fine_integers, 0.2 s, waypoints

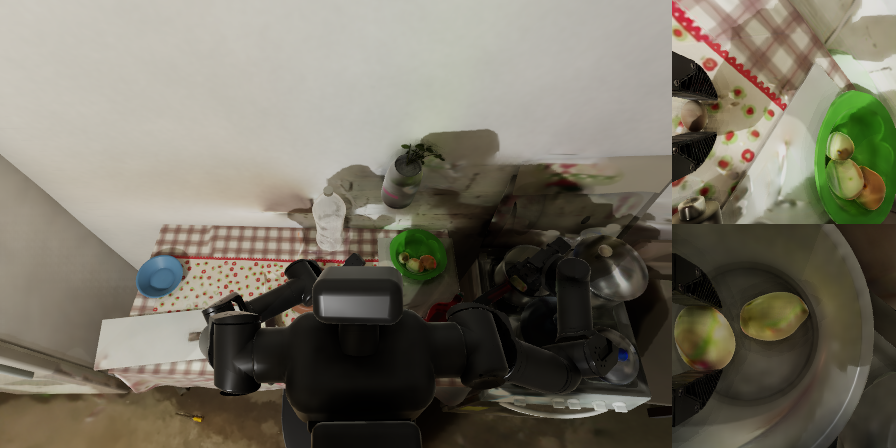R 306 -573 113, 5 -9 -99, -81 -58 1, 56. L 381 -41 28, 40 -46 -79, -81 -59 -7, 30. Camera -155 39 1399, 49 -1 -87, -2 -100 -1
30614,-57302,11274,27416,-14049,1398,5616,38072,-4054,2801,24510,-12830,8807,3020

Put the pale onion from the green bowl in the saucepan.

30962,-57313,9980,27390,-14113,1493,1538,38255,-4394,2331,24419,-12813,8897,0
